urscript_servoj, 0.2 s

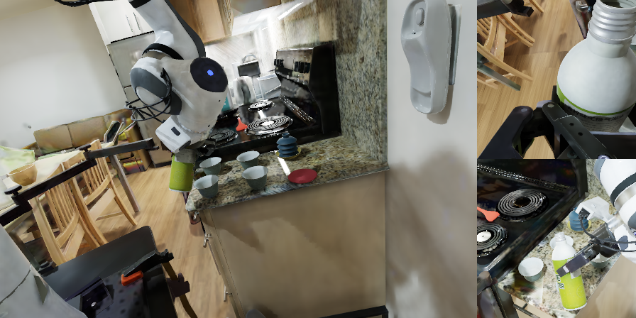R joints -17 8 39 -147 80 135 68, 366 309 160, -9 79 -61, 87 -24 -44, 64. Camera 229 -386 393, 36 85 -38, 85 -47 -23
servoj([-0.2980, 0.1451, 0.6861, -2.5669, 1.3923, 2.3499, 1.1790])
rq_move(70)

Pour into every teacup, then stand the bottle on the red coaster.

servoj([-0.2880, 0.2820, 0.6400, -2.5328, 1.2479, 2.3537, 1.3068])
rq_move(185)
